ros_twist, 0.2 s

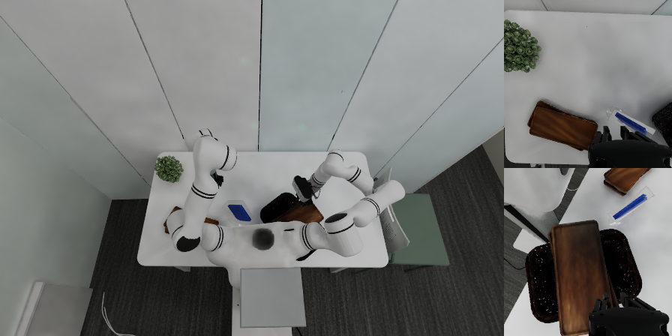R 217 -179 199, -10 23 -97, 91 40 0, 19. L 273 198 260, -9 0 -100, 1 -100 0, 18. Camera -186 23 1305, 46 1 -89, -1 -100 -2

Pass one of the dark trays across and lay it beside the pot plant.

right_twist: {linear: {x: -0.013, y: 0.023, z: -0.022}, angular: {x: 0.06, y: 0.04, z: 0.30}}
right_gripper: {position: 0.018}
left_twist: {linear: {x: 0.000, y: 0.000, z: 0.000}, angular: {x: 0.00, y: 0.00, z: 0.00}}
left_gripper: {position: 0.018}
